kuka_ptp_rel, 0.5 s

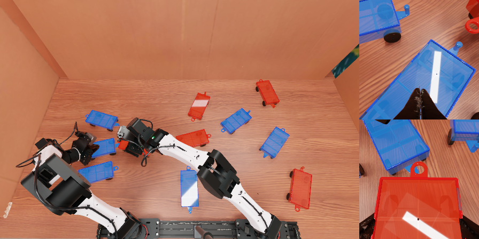R joints 56 145 123 -28 -13 -16, 339 300 72, 17 65 -74, 97 -25 0, 71. L joints 51 115 72 -46 46 87, 322 453 68, 57 -43 -70, -60 -80 0, 0. Camera 17 54 890, 48 2 -88, 1 -100 -2

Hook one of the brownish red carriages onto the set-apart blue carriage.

R: PTP_REL {A1 0.01, A2 0.04, A3 -1.30, A4 1.85, A5 0.27, A6 0.13}
R: GRIP(58.9)
L: PTP_REL {A1 0.00, A2 0.09, A3 0.13, A4 -0.04, A5 0.00, A6 0.00}
